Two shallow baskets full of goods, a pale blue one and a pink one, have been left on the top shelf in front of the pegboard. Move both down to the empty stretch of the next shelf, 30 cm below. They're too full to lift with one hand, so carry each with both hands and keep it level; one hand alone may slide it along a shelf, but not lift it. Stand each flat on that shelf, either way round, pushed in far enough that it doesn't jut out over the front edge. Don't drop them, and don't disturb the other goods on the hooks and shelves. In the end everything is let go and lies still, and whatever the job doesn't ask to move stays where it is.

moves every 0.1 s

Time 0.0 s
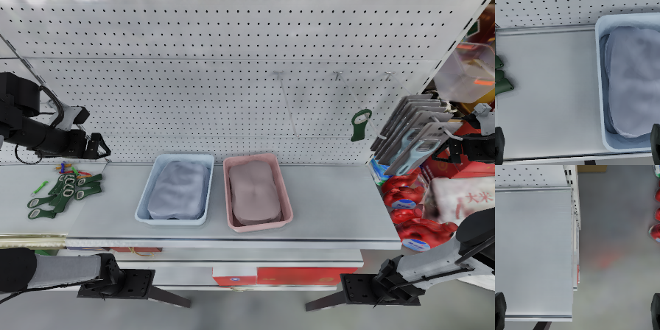C551 R644609338500590544600502497098 L392607347503588547600501492098

R495503492501499500492 L506503500
R491506484502498500492 L511506501
R483509473504496500479 L518510501500499499494
R479505467507495498483 L522509501501497499494
R477503468508494498491 L521507502503496499500
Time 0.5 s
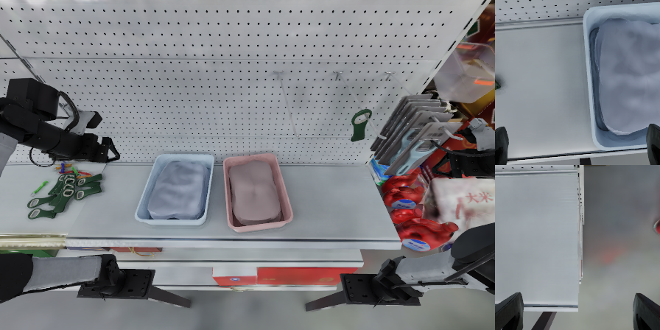C551 R639614328498590544600503498074 L399611347505590544599500490093

R476504470509492498480 L522507503504495499493
R477507470509491499480 L522509504504494499493
R476510468508491500489 L524511504503493499500
R480505477507492500500 L517507505503493499500
R475507480507491500484 L517507505504493498494
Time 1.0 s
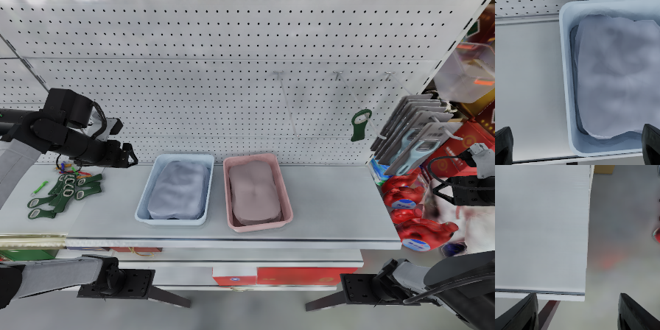C551 R632618316499586551600500503051 L409616346505590544600499491085

R469511480506491502484 L520508506504493498494
R463517475506492503491 L525511505504493498500
R469511481505493502500 L520507505504494499500
R465512488505493503495 L518507506504493499493
R462516495505494503495 L520508506503493499493
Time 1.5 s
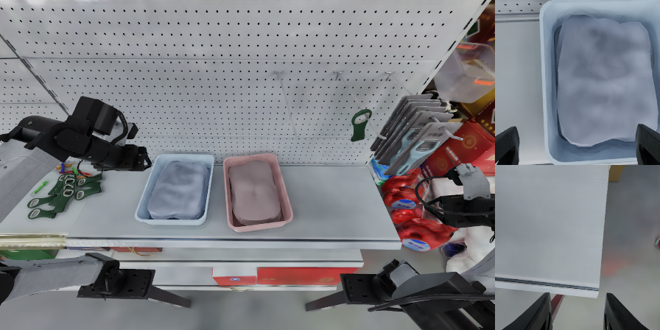C551 R623623308498584555600497508037 L418621346505589545600498493078

R456522496504495504500 L525512506503493498500
R465515498504497503500 L520511506502494499500
R470513502504501503500 L519513507502493499494
R472516506503503503500 L521512507502493499494
R467522508502504503500 L525515507502494499500
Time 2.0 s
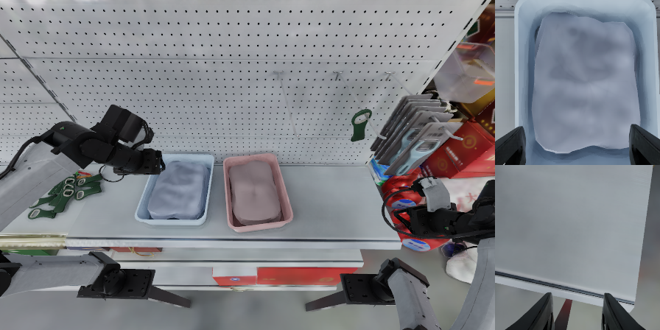C551 R605632308489581557598499520034 L429626347505589545600496495070

R478515507502508502500 L520512506502494499500
R483513510502512502500 L519512507502494499493
R485514513502515501500 L521512507503493499493
R476517514503513501500 L526515506503494499500
R486511514505516501500 L521514505502495499500
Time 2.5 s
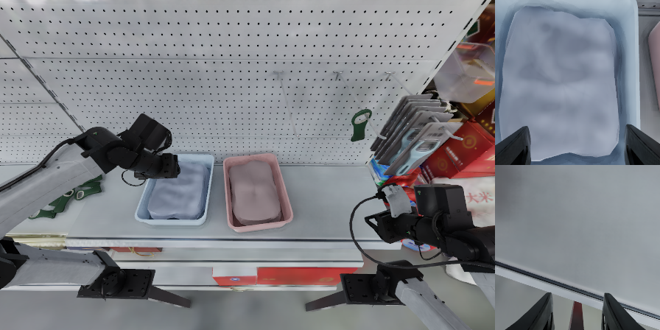C551 R589641308484583554596500529034 L440631347506589545600495497063

R489506520505519502500 L520513506502494499494
R486505525505519503500 L522512507503494499494
R475508527504514503500 L526515506502494499500
R479507523504511503500 L521512505502495499500
R478503526504511504500 L520511506503494499494
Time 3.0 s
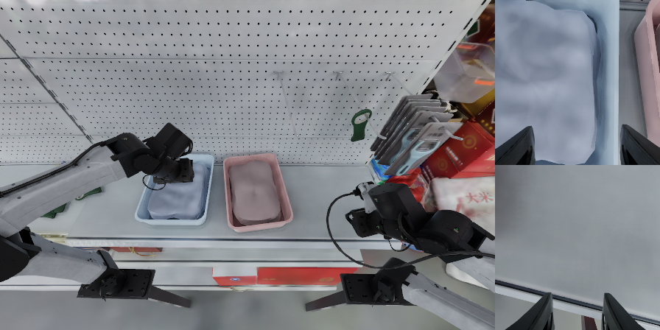C551 R581647313489584553598500521034 L449637347506589545600494499058

R474500529504510505500 L522511506503494499494
R467502531502507505500 L527514506503495499500
R471498527503505505500 L522511506503495499500
R469492529505505507500 L522508508503495498493
R465488531505504508500 L524507509504494498493
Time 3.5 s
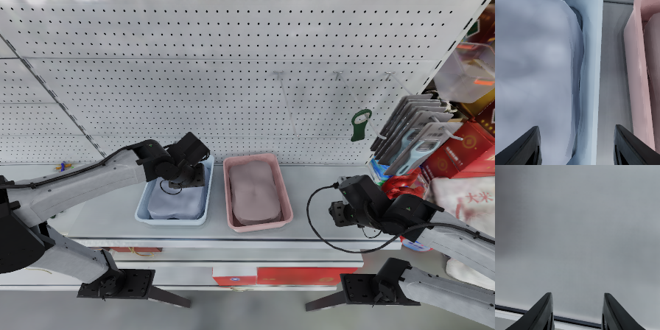C551 R571652322492587549599501515034 L458643347505589545600493503048

R459490533504503507500 L529509509504495498500
R467492528503503506500 L524507507504496498500
R467493526503502507500 L523507507504495498494
R464493527502502507500 L524507508504495498494
R457495530501501507500 L530510509504495498500
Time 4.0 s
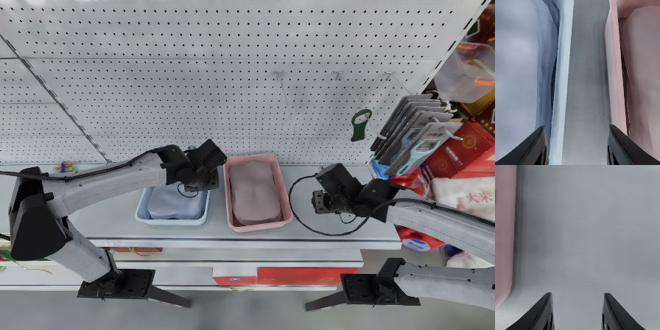C551 R559654331490588547599504513034 L469649347505589545600492505041

R464496524501501506500 L524509507503496498500
R466496523501501507500 L521507507504496498495
R468495521501501506500 L518505507504496498495
R467496522501501506500 L519504507504496498500
R470496519501500505500 L517505506503496499500
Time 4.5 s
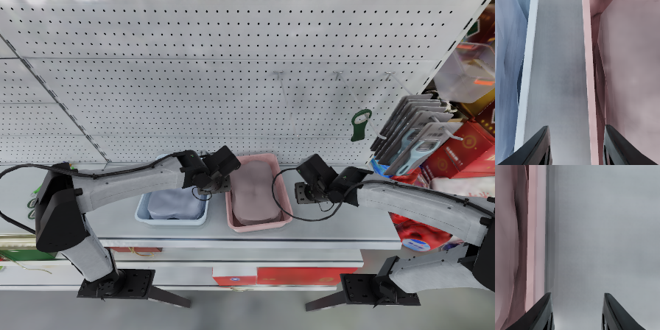C551 R548657339487588545599508512034 L477654348506589546599490507037

R476496515501501505500 L513504506503496500500
R480494513501501504500 L510502506503497500500
R482495511501500504500 L508502505503497500500
R484495510501500503500 L507501505503498500500
R485496509500500503500 L507501505503498500500
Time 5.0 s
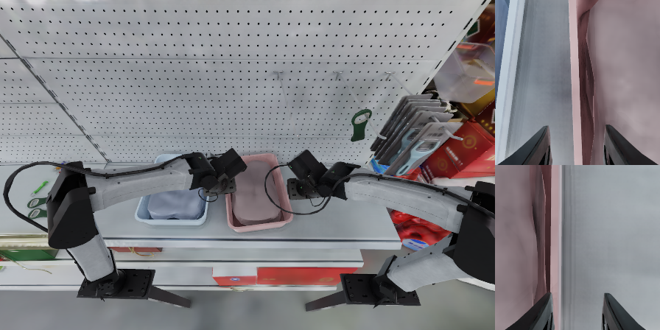C551 R542657343485589544599510512034 L480656348506588546599489508037

R486495509501500503500 L507501505503498500500
R486495508501500503500 L507501505503498500500
R487496508 L507501505503498500500
R488495507 L505500505503498501500
R490495506 L503499504503498501500
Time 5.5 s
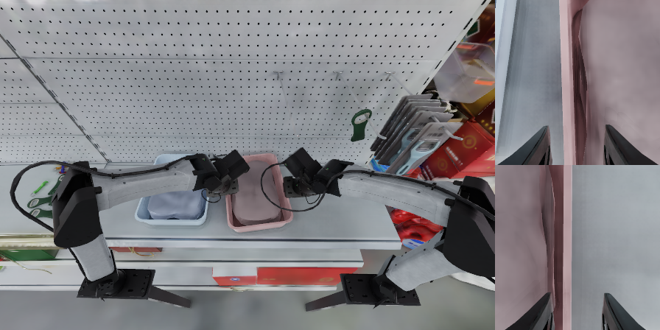C551 R540658345485589543599511512034 L482657348506588547599488509037

R492494504 L502498504502498501500
R493494504 L501498504502498501500
R494494504 L501498504
R494494504 L500499503
R495495504 L499500502
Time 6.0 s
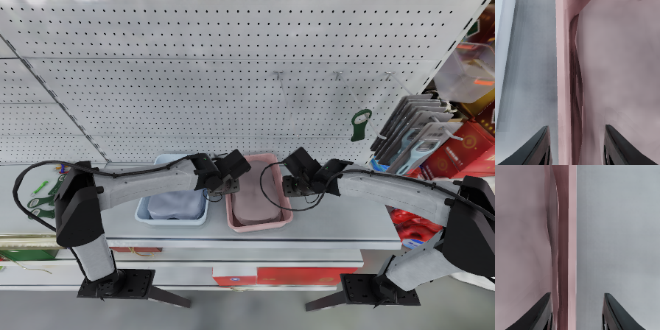C551 R539657345484588544599512512034 L483657349506588548599488510037

R496497503
R498499501
hold
hold
hold
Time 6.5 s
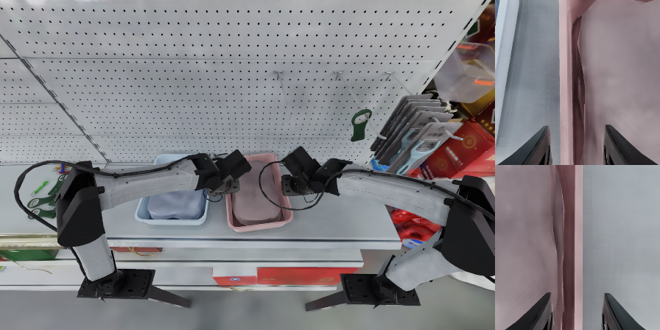C551 R538657346483588545598513512034 L483657349505587549599489510037

hold
R497503503 L500505500500500500495
R492506506 L500510500500500500495
R492515511499500500495 L499519500500500500494
R494522514500500500495 L497527499
R497526516500500500493 L496532498500500500494
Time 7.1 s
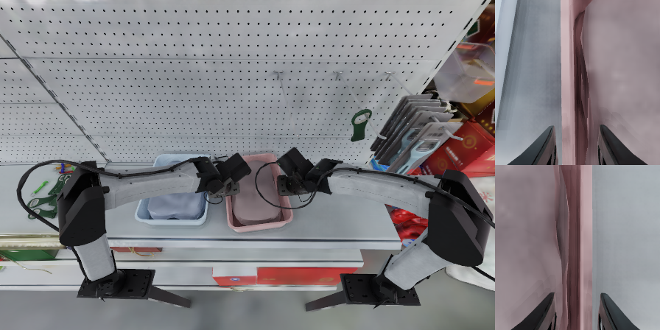C551 R535661348483588544598512512029 L482661349504588548599490510028

R497527516500500501495 L497531499
R501520513 L500521501
R502517510 L501515502
R502514507 L501512502
R503513504500498499491 L499510501500500499491
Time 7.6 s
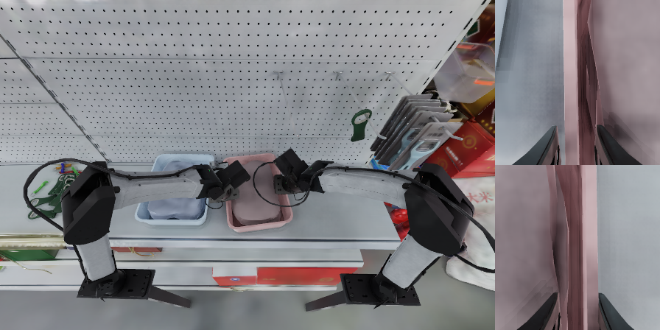C551 R533667353482588545598514511023 L482668349505587549599489510024

R505511501499498499491 L498509500500500500491
R505508499499498499495 L497507499500500500495
R504507498 L497507499
R504508498 L497506499
R504508498 L497506499
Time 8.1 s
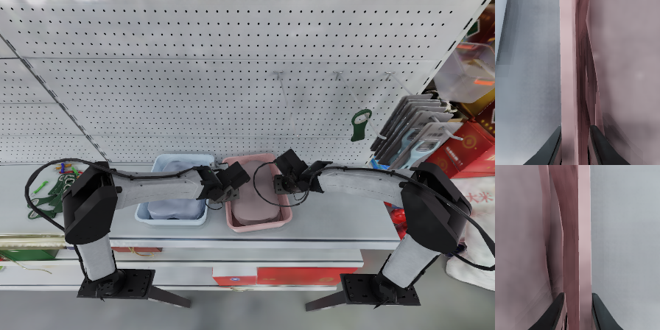C551 R533668354482588545598514512017 L482669349504587549599489511017

R504507498499499499483 L499504499499500499482
R504505498499499498483 L500502499499500499482
R501503498499499499494 L503500500500500498494
R501503497500499498494 L501500498499502500494
R502503497500500498494 L501500498499502501494
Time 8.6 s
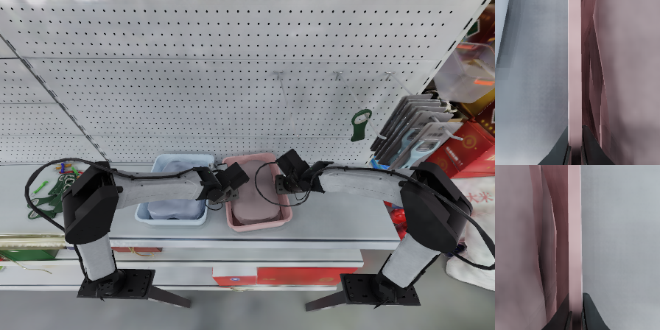C551 R535669354482588545598514512006 L481670349504587549598488512006

R502498497 L501495498
R502493496 L501490497
R502486489 L500483490
R502479483 L500476484
R502480483 L501476485
R501481487 L501478489
R501485494 L500482495
R501486498 L500484498
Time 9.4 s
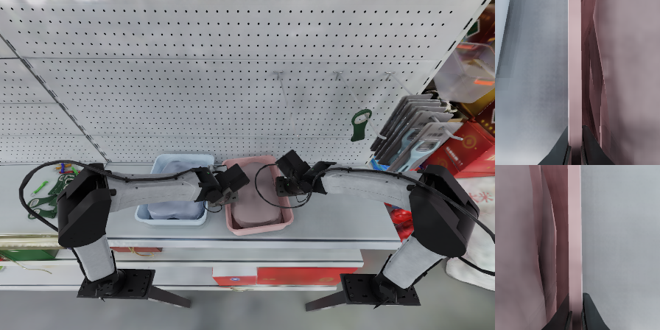C551 R535667350482589542598514511006 L481668345505588547598488513006

R501486499 L500484499503502501494
R501486499503499499494 L500483500503502501494
R501487500503499499494 L501484501503502501494
R501489502503499499494 L500487502503501501494
R501494502502499498494 L500492502
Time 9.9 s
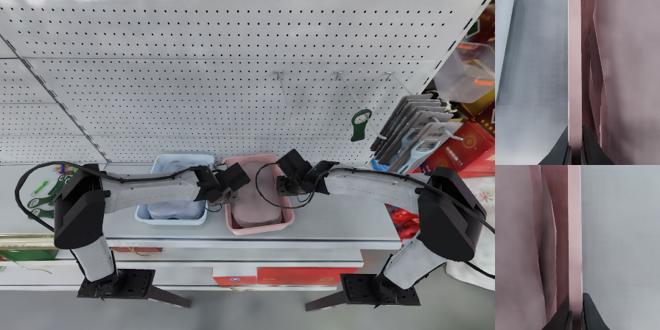C551 R535664349482588543598515511006 L481665344504588547599489512006

R500497503 L499496502
R501499502 L500498502
R501500502 L500499502
R501502502
R501502501
R501502501
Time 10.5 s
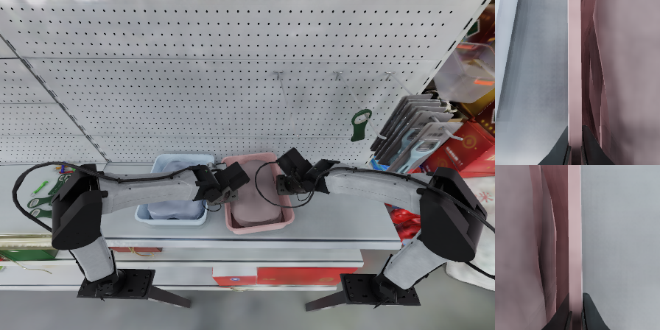C551 R535663350482588544598514511006 L481664345504587548599488512006

R501502501
R501503500
R501503500
R501503500
R501503500
R500503490 L500501491
R500503481 L500501483499502500494
R500502467499501500494 L499500470
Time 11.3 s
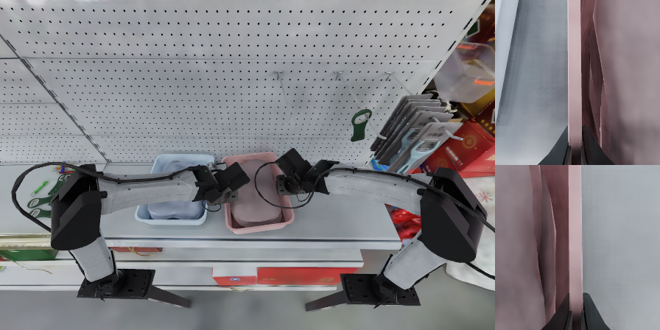C551 R534663349483588545598513511007 L481663344504587549599489511006

R501501454 L499500458498503500494
R501500456498501500494 L500499459498502500494
R501501455497501500494 L500500458497502499494
R501503453497501499494 L500502456497502499494
R502504447496502499494 L500504451496503499494
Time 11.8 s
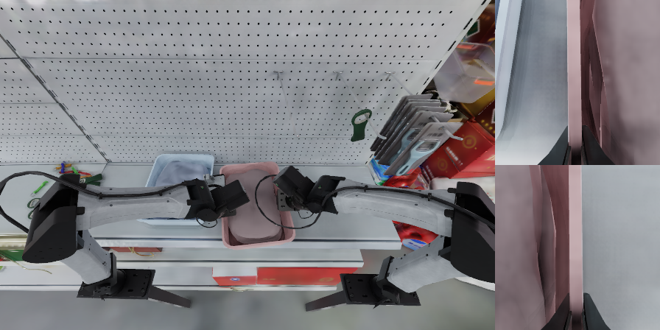C551 R533661335484587546599513509007 L480661332505587550599489509006

R503504457496501499494 L501504460496502499494
R503504458496501500494 L501504461496502499494
R502504456496501500494 L501505459496502499494
R502505449496501500494 L501505452496502499494
R502505458496501500494 L501505460496502499494
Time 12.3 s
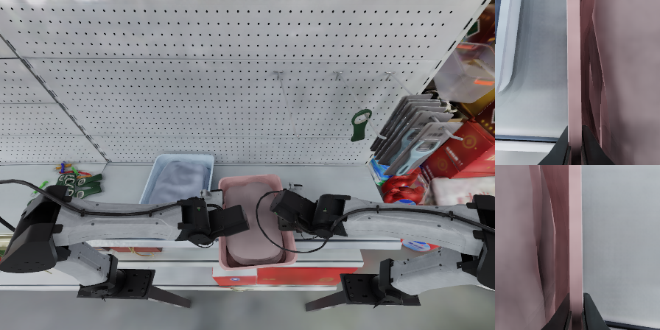C551 R533660319485588546599513507007 L479660317506587549599489506006

R503505458496501500494 L501505461496502499494
R502505456496501500494 L501505459496502499494
R502504450496501500494 L501505453495502499494
R503505460496501499494 L501506461495502498494
R503505460495501499494 L502506462495502498494
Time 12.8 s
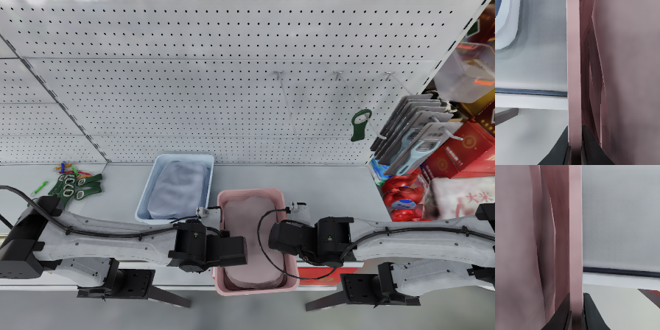C551 R532659303487588546599513504007 L478659302507587549599490503006

R502504458495501499494 L502505460495502498494
R502503451495501500494 L501504453495502499494
R500502460495501500494 L501504461495501499494
R500501461495502500494 L501503462495501499494
R500501459495503500494 L501502461495501500494
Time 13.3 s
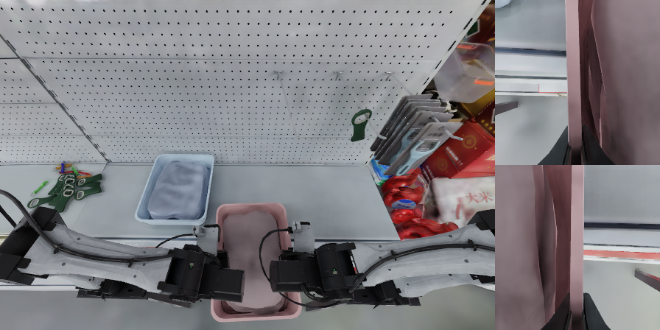C551 R531659288486588546599514503007 L478659288510587548599489500006

R500501452495503500494 L501502454495501500494
R502502462495503499494 L503503462495500499494
R503505462495503499494 L504507462495500499494
R503507460495503498494 L504510460495500499494
R503508453494503498494 L504511453495500499494
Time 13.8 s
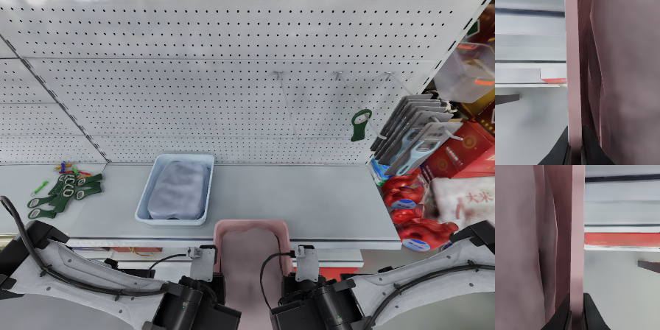C551 R530659273486588546599515501007 L476659275511588547599489497006

R503519455494503498494 L504522456495500499494
R504528460494503498494 L505531461495500499494
R504529470495502498494 L505532470495499499494
R503537480495502498494 L505540479495499499494
R503544488495501498494 L505548486495498499494
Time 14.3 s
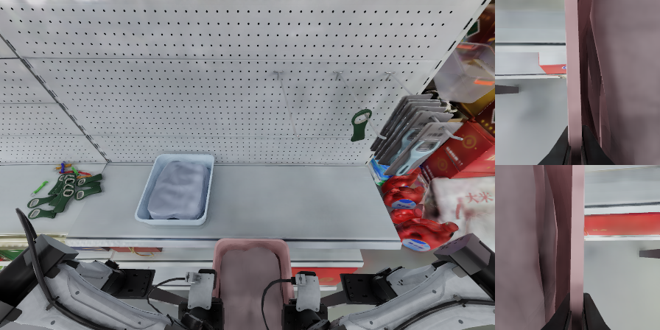C551 R529666261487588546599515499007 L476665264512588546599489495006

R504552492495501498494 L505556490495498499494
R504540493495501498494 L505543490495498499494
R503540494494501499494 L505543491495498498494
R503541494494500499494 L504544491495498498494
R503550495495500498494 L504554493495498499494
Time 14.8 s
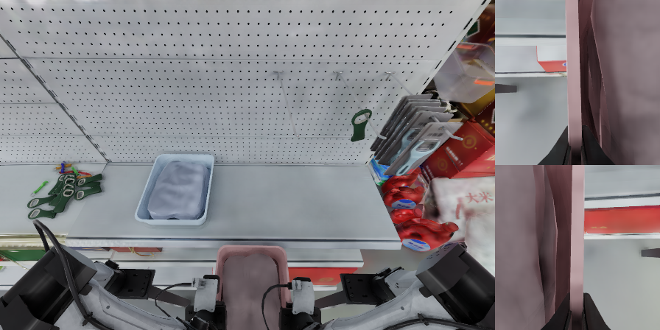C551 R530682260487588546599515499007 L476682263511588546599490495006

R503540495495500498494 L504544493496498499494
R503539495495500498494 L504543493495499498494
R503541496494500499494 L504544493495499498494
R503548496494500499494 L502552494495499498494
R503539496495500499494 L503542494496499498494
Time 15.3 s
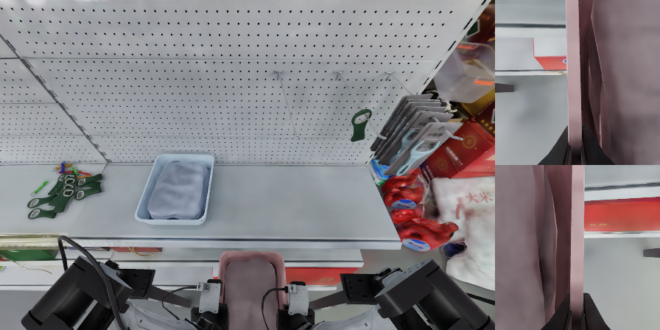C551 R530696260487588546599515499007 L476695263511588546599490496006

R503538498495500499494 L503542496496499498494
R504539500495500499494 L504543498496499498494
R505547502495500498494 L504551500496499499494
R505536502495501498494 L504540500496499499494
R506534507496500499494 L505538506497499498494
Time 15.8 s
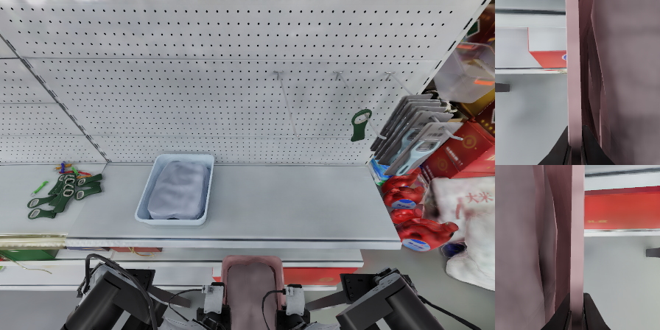C551 R530712261487588545599515499007 L477711263511588546599490496006

R509534513497500498494 L507538512497499498494
R511541518497500498494 L508545517498499499494
R509532514497500498494 L506536513
R510527519498500499494 L509531517499499498494
R513526524499500499494 L511529523
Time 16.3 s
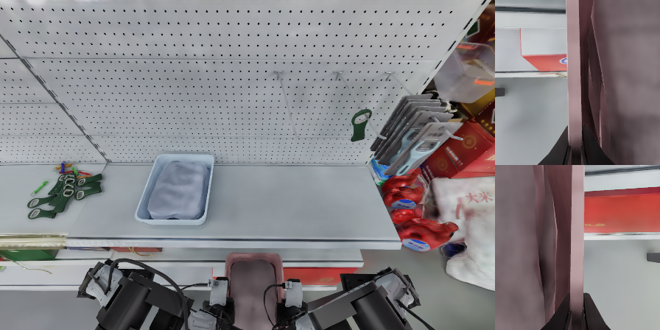C551 R533724267487588546599515499007 L479723269511588546599490496006

R516530530 L513534530501499499494
R513523524 L511527523
R513520525499500499494 L512524523
R513519527499500499494 L511522527500499499494
R516521532 L513525532
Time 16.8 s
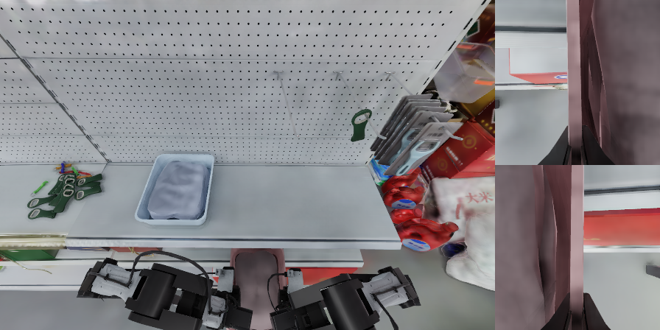C551 R537733278488587548599515499007 L484732280511587548599490496006

R518520537499500499494 L515525537500499499494
R518518538 L516523537
R516515534499500499494 L514520533
R516513534 L513518534499499498494
R516511535 L513516535
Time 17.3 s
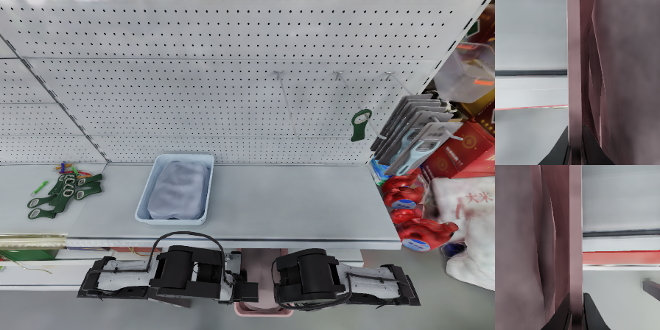C551 R543739293489586550599514497007 L489738296511585551599490496006

R515509530498498499494 L512515530
R514508531497498500494 L514514530497500498494
R514508532496498500494 L514515532496499498494
R511507522496498500494 L510513522496499498494
R507509515496497500494 L507515514496500498494
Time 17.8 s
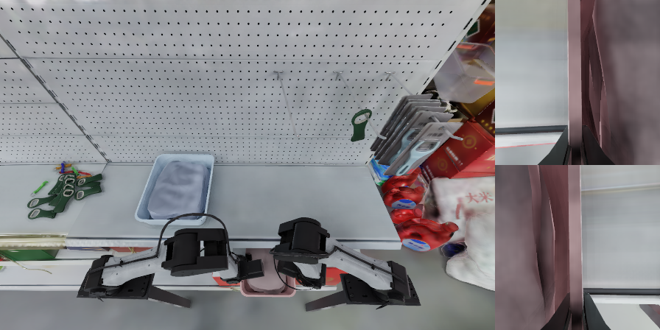C551 R548742308490585552599514497007 L494741311510585552599490496006

R505511509495498501493 L503517507495500498494
R505510503495498500493 L502517502495499498494
R504507499495498500493 L500514499495499498494
R503504495495498500514 L500511495495500498494
R503503494495499500513 L500510493495500498494
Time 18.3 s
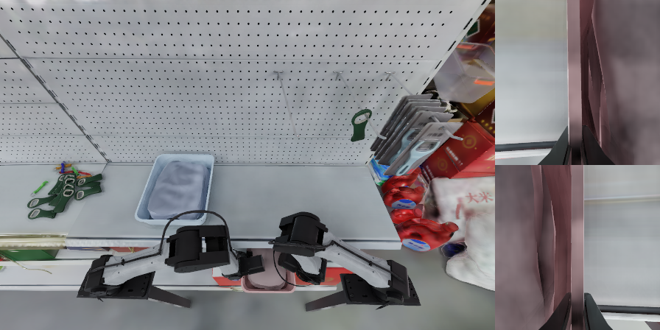C551 R549744311490585552599512499008 L495743314510584553599491496006

R505503493495500500511 L499510493495499498494
R504503493494504504500 L496511493494496497494
R503502494494505505500 L495511493495496497494
R502502495495505505500 L494510495496495498494
R500492490496504504500 L493508497497495499494
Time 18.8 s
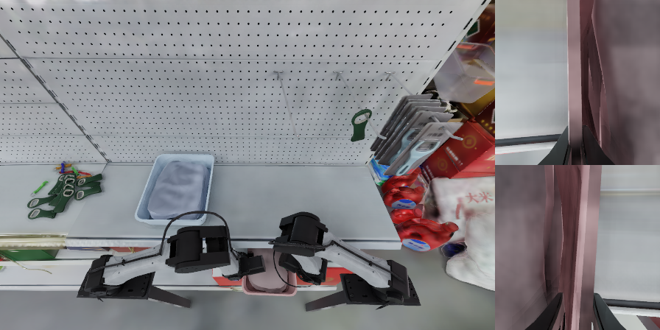C551 R550744310490587549599510503019 L497744312513586550599489493006

R499482486498504504500 L493505499498496500494
R498470479499503503505 L493503501
R492462476500502503505 L493503501
R492466481501502502500 L493503500
R498475477500504496513 L494502500
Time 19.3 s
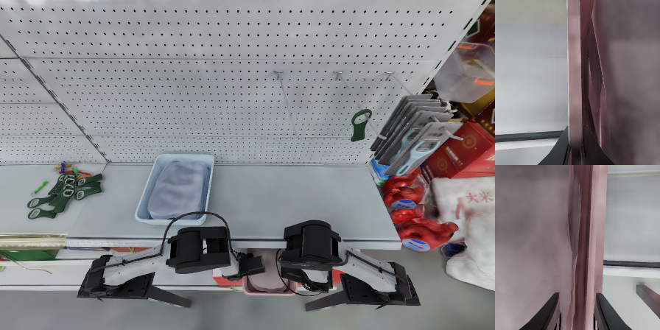C551 R547734300486588546599515502027 L497745311514586549599487496006

R506483470499505491513 L494502500
R509487470499505489507 L495501501
R511491467498505488520 L498501501
R514494467498506488520 L502501501
R514496462497506487511 L505501500
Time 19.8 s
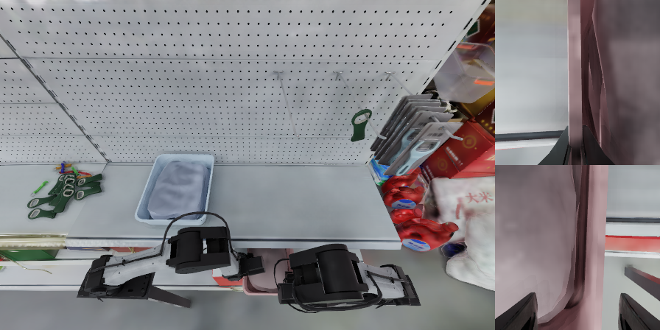C551 R547731286494591542600505502056 L497745311513586549599487497006

R512496471498505490500 L505501500
R512496470497506491520 L511501500
R513495467497506492519 L518501500
R511495460496506492510 L524501499
R507495468496505495500 L518501499500502502494
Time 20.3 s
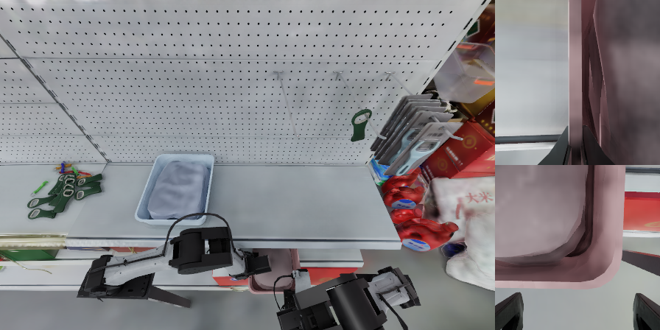C551 R548732271501593537600498502075 L503745312512586549599486499006

R508499473497506495513 L523501498500503502494
R510503474497506494513 L532501497500503502494
R508504476498505494507 L533502497500503502494
R510518482499503494500 L532502496500503503494
R515531494500504493500 L529502495500503503494
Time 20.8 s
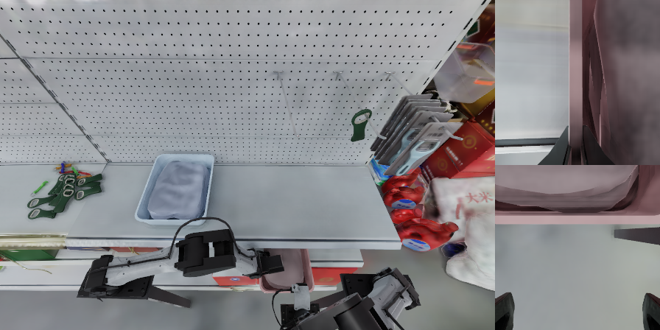C551 R547736260503595532600497500087 L515745313512586549599486500006

R515528501501503493500 L522502496500503503494
R509524502501502496500 L515503495500503503494
R501521500 L511503495500503503494
R498515500 L509503496500503502514
R501509501 L505503496500503502514
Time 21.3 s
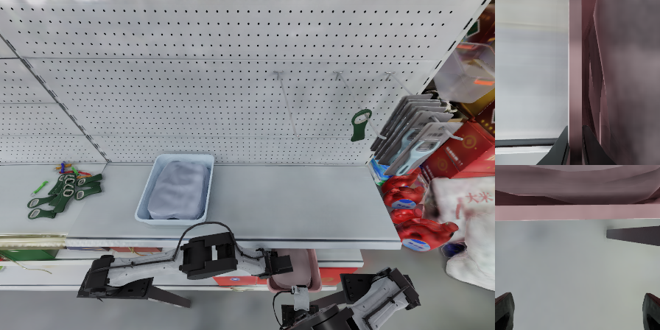C551 R549746260507595532600493498087 L521746312511586549599487500013

R502501501 L502503496500503502512
R502499501 L505500497500503501500
R504499502 L508497497500503500500
R504499502 L508497497501503499500
R505499503 L507490496501503499500
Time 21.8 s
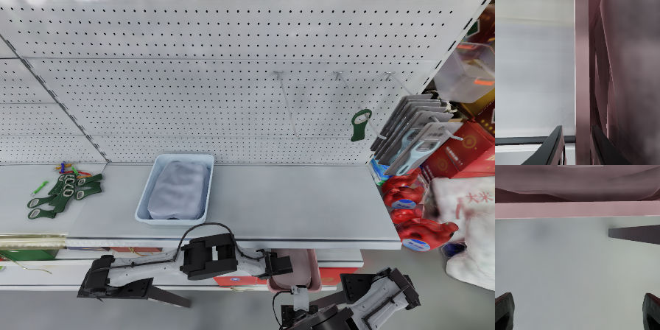C551 R549746260506595531600494498087 L521747311510587549599489499019

R505499503 L505484494
R504499502 L504475493
R504499502 L505467493
R502499501 L509460495
L511460496501500496500
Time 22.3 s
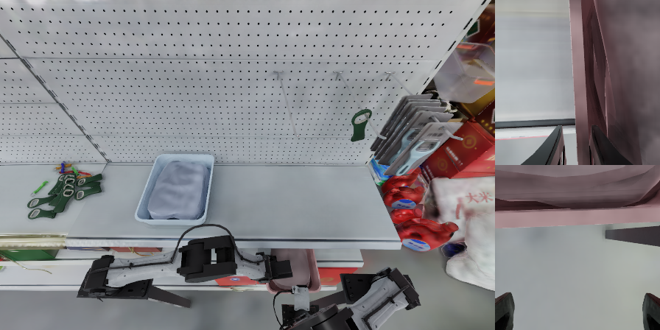C551 R550746261508594532600492497087 L519743308509587548600492496019

L511464498501499496500
L509469499501499496500
L508472499501498497500
L507473499501498497500
L509471499501498496500
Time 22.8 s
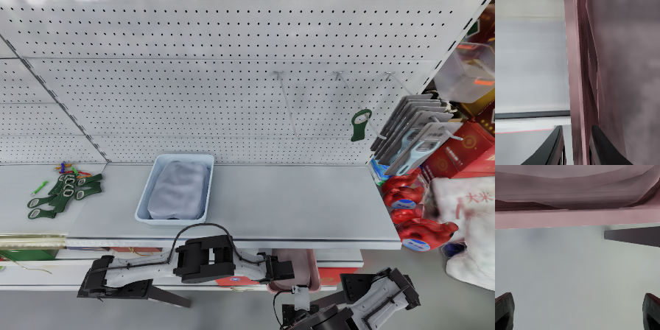C551 R550746261509594532600492497087 L519739306509587548600493495019

L510470500501498495500
L510471500501498495500
L510475501501498495500
L509478502501499496500
L508480502501499496500
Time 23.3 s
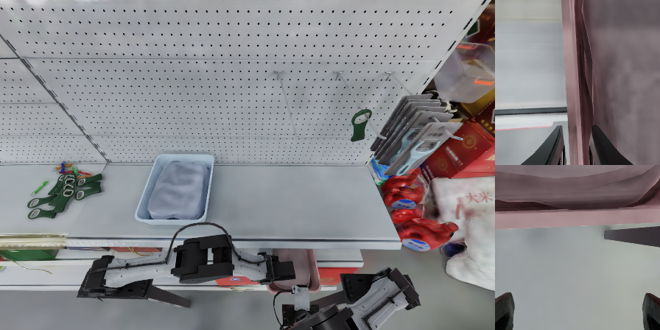C551 R550746261509594532600492497087 L519736306509587548600492496019

L508480502501499496500
L509480502501499496500
L510481502501499496500
L508487502501499497500
L502495502
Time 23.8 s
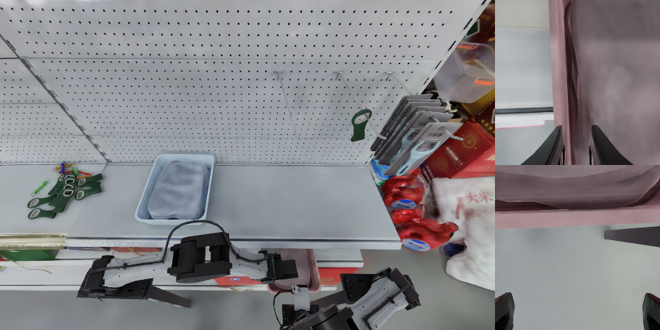C551 R550746261509594532600492497087 L522731306512587548599488496019

L498502501
L498503501
L498503501
L498503501
L499502501
L499503501
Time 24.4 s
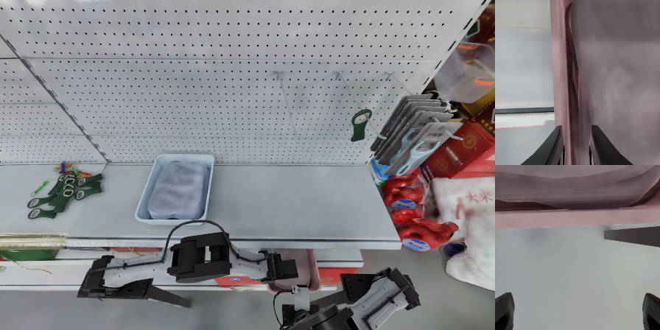C551 R550746261509594532600492497087 L522731306512587548599489496019

L499503501
L499503501
L499503500
L499503500
R498500509501500501500 L488502497500500501505
R497500518502500502500 L477502493500500501505
R496499524502499503500 L463501489500500502505
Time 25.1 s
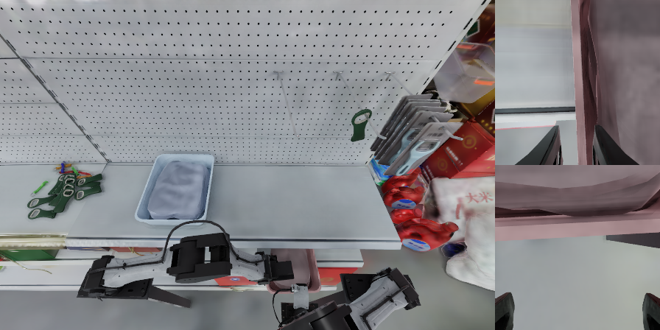C551 R549746263508594533600493496087 L515734305507587549600494496024

R495499526502498503500 L464492487500500500500
R495499525503497503500 L474484487501500496500
R492500525504496504500 L478481488501500494500
R492500528505496504500 L476484487501500495500
R494500531506496503500 L471488487500500496500
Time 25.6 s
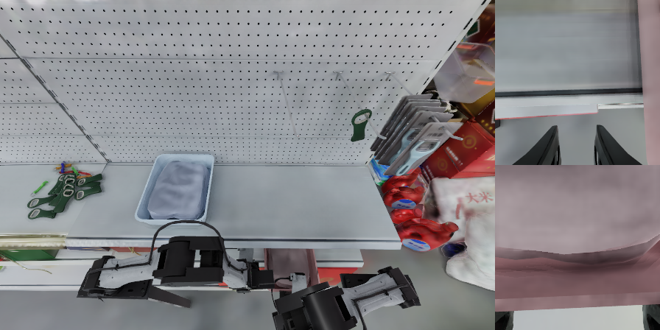C551 R548745273505593536600496495087 L497733300504587549600498495025

R498500527506497501500 L480490490500500496500
R500500529508496500500 L479490489500499496500
R501500531509496500500 L478490488500499496500
R501500536510496500500 L470489485500499498500
R501499531509497500500 L477491488
